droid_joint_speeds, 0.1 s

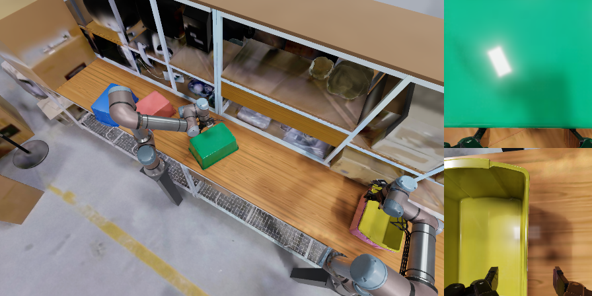R joints 82 -100 114 -104 -95 -4, 419 -646 224, 0 -9 -100, 5 99 -9, 68. L joints 47 -90 122 -121 -91 -106, 405 505 121, 0 0 -100, -90 43 0, 88. Camera -303 -58 1479, 41 25 -88, 51 -86 0

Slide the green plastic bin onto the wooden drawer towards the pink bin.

[0.00, 0.00, 0.00, 0.00, 0.00, 0.00, 0.21, -0.11, 0.02, -0.02, 0.00, 0.00, 0.00, 0.00]
